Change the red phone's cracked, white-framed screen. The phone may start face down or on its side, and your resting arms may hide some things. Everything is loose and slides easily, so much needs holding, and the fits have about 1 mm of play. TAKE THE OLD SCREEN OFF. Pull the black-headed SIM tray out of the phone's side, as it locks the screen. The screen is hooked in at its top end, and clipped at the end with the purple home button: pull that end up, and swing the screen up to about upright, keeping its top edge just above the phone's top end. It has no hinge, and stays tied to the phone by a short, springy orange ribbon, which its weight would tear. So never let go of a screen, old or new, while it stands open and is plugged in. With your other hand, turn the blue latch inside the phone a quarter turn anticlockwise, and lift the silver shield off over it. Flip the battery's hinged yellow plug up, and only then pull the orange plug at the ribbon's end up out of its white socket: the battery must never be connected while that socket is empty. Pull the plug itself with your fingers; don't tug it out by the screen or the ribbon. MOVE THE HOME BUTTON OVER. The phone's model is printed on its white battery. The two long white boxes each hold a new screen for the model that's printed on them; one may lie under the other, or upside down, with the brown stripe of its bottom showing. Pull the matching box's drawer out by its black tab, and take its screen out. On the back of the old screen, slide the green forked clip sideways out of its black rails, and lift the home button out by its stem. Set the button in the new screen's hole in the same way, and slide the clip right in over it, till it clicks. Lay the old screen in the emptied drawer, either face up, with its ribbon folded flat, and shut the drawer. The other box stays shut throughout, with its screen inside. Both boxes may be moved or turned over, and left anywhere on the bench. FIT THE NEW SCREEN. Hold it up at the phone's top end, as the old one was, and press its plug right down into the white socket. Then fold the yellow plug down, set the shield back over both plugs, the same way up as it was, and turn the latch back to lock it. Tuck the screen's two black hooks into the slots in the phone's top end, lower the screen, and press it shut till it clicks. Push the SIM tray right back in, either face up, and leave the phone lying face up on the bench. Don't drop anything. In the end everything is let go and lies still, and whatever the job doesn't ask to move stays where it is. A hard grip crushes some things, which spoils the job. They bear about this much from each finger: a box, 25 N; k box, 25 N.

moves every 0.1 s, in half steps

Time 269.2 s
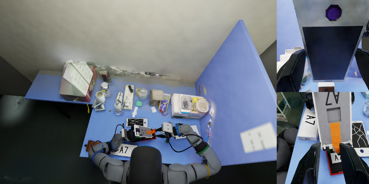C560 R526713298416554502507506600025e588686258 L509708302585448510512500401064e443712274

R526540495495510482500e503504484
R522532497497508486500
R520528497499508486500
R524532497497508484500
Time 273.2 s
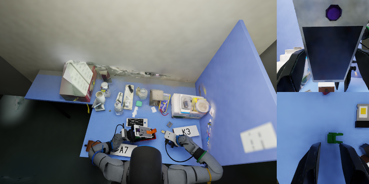C560 R553749293465592515543501590025e588688252 L509708302585448510512500401064e443712274

R510514492498500494500
R512514495500502492500
R512512497500502492500
R512512495500502492500
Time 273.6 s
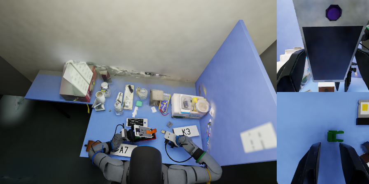C560 R554750293467593515544501590025e588689252 L509708302585448510512500401064e443712274

R512512493498500494500
R510510494
R506510494
R504506494
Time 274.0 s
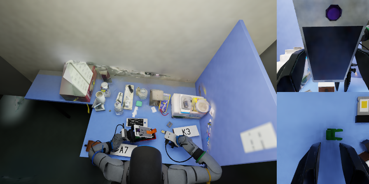C560 R554751293468594515544500590025e588690252 L509708302585448510512500401064e443712274

R504506494
R506506494
R506506494
R504504494
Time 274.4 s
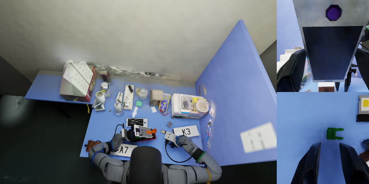C560 R555751293469594515544500590025e588690252 L509708302585448510512500401064e443712274

R502502496
hold
hold
hold
R500506502
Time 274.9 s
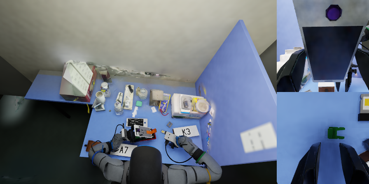C560 R555751292469594514543501590025e588690252 L509708302585448510512500401064e443712274

R498510502
R496514504
R496512504
R496510506
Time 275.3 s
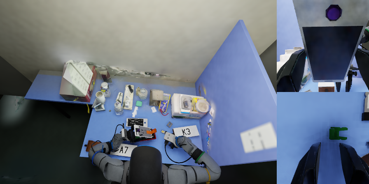C560 R555754292470594513544501590025e588691252 L509708302585448510512500401064e443712274

R496508506
R494508506
R494506506
R494506506
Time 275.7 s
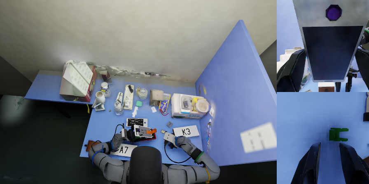C560 R554755292470594513544501590025e587692252 L509708302585448510512500401064e443712274

R494506506
R494506506
R494506506
R494506506
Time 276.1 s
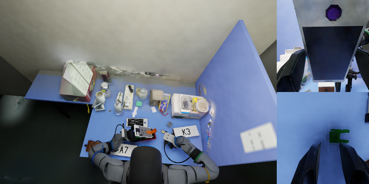C560 R554757292470594513544501590025e587693253 L509708302585448510512500401064e443712274

R494508506
R494506506
R494506506
R494504506
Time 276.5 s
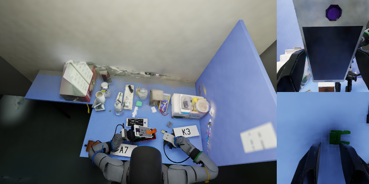C560 R554758292470594513544501590025e587694253 L509708302585448510512500401064e443712274

R494502506
R496500506
R496500504
R496500504
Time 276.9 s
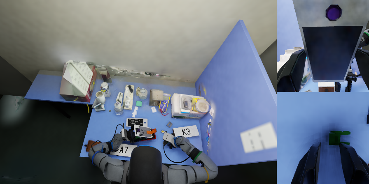C560 R553758293470594513544501590025e587695253 L509708302585448510512500401064e443712274

R496498504
R496498502
R498498502
hold
R498500502502500500480
